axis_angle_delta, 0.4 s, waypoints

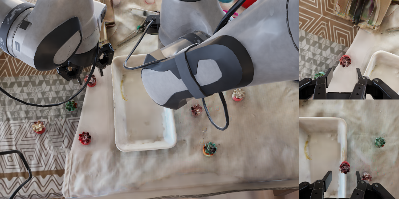R 382 -107 88, 0 0 -100, 3 -100 0, 54. L 438 98 63, 0 0 -100, 35 -94 0, 54. Camera 17 -6 849, 40 -5 -92, -8 -100 2

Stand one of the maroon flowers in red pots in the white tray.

right position: 0.0 0.0 -3.5; gripper: 5.4
left position: 0.0 0.0 0.0; rotation: -0.87 0.36 -0.33 0.1; gripper: 5.4
